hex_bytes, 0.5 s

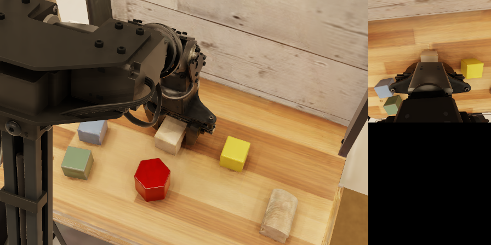R -10 618 346, 1 100 1, 89 0 -45, 41. Camera 640, 0 87 49, 100 0 0

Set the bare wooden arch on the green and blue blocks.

8058067A77EF7F9806FFF
